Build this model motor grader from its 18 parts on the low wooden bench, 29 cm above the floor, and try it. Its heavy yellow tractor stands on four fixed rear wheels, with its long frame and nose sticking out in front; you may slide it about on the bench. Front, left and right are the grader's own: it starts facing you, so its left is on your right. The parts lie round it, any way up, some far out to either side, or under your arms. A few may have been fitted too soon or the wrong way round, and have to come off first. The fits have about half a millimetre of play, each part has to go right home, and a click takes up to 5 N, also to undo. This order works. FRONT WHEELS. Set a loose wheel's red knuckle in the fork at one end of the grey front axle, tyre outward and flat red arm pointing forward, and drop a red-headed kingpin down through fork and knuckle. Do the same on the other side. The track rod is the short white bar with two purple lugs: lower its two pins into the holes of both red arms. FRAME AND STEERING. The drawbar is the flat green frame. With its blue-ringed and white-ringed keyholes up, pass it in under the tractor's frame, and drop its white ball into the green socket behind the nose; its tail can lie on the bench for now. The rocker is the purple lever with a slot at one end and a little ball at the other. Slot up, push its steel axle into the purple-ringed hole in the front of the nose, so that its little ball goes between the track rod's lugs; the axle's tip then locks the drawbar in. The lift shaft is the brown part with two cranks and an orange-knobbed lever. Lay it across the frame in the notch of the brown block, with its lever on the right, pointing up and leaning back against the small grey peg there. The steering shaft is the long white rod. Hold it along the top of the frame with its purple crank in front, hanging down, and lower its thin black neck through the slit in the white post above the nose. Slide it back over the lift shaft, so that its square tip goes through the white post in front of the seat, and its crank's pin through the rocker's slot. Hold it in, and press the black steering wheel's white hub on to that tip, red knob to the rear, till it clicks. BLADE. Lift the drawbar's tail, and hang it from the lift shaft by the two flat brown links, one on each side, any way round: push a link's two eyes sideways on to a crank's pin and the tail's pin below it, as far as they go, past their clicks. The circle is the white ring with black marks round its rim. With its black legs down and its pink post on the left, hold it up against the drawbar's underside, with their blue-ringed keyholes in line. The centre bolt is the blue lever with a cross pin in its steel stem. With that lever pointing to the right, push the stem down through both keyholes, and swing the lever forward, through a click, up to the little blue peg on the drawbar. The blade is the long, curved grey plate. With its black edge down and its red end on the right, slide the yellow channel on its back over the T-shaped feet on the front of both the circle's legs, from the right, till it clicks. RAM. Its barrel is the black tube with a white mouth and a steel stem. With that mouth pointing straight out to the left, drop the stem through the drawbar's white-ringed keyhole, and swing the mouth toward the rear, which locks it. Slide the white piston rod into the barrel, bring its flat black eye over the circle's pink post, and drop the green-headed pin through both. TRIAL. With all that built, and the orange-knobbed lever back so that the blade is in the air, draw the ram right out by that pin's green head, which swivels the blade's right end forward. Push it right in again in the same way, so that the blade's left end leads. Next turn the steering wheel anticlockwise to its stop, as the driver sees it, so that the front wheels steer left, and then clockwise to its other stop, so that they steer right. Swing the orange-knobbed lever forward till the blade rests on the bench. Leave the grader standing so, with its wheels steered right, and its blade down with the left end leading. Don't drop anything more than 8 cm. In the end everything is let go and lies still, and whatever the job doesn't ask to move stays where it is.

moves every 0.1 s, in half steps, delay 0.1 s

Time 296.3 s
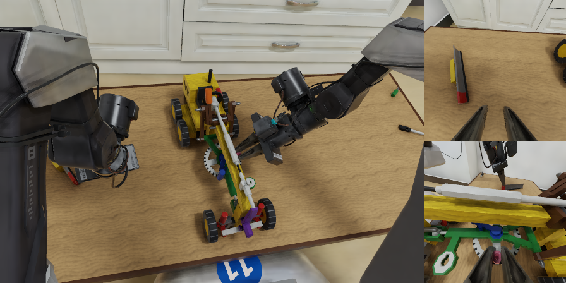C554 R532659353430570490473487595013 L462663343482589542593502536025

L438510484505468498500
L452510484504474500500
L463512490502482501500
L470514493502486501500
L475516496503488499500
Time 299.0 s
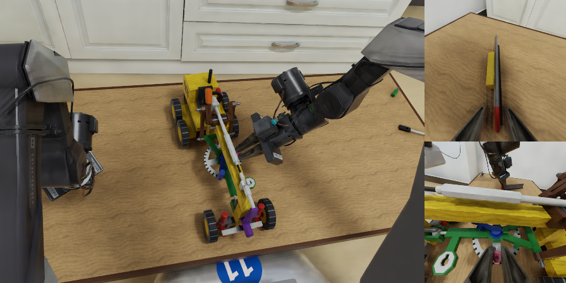C554 R532659353430570490473487595013 L442675343470587540577497564025

L497504505500502500475
L498502504500502500475
L497500505503500499486
L497500505503500499495
L498500504500500500495
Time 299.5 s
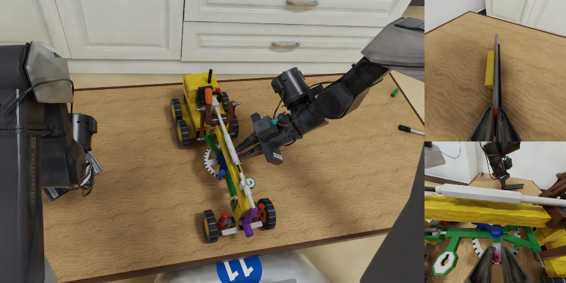C554 R532659353430570490473487595013 L442675344470587540577497563006

L499500502500500500495
hold
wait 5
L508474497496510503495
L516450495494518504495
L526444502495528504495
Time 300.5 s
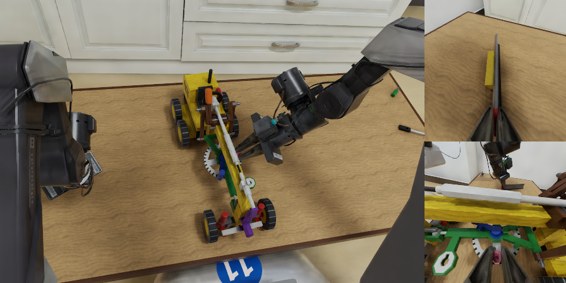C554 R532659353430570490473487595013 L442674343471587539580499560006

L532452507496534507495
L533470501494538508495
L535478498492538507495
L534484495492538507495
L534486495492538507495
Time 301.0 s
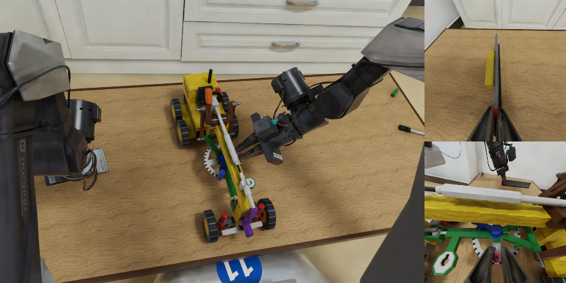C554 R532659353430570490473487595013 L448666344477588541594509533006

L534488495494538508495
L534488495494538508495
L535486493495538506495
L533486492495538506495
L531486491494538508495
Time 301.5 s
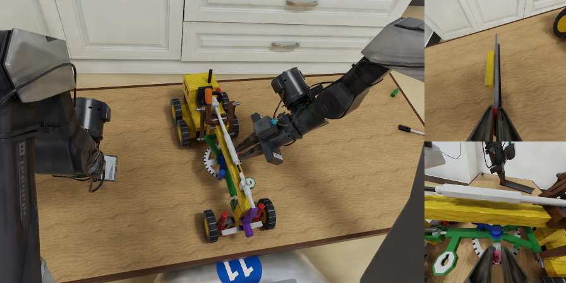C554 R532659353430570490473487595013 L455664343484589542598518500006

L531488491494538508495
L533486492496538507495
L533486492496538507495
L532488490496540507495
L532488490496540507495
